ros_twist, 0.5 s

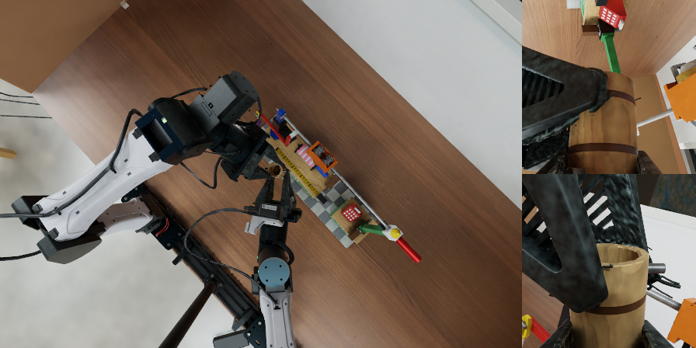R 309 82 271, 74 63 22, 57 -77 27, 29. L 304 94 306, 27 -73 -63, 96 15 23, 30. Camera 236 56 911, 7 8 -99, 72 -69 -1

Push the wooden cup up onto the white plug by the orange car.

right_twist: {linear: {x: 0.000, y: 0.000, z: 0.000}, angular: {x: 0.00, y: 0.00, z: 0.00}}
right_gripper: {position: 0.000}
left_twist: {linear: {x: -0.001, y: 0.021, z: 0.016}, angular: {x: 0.01, y: -0.03, z: -0.02}}
left_gripper: {position: 0.045}
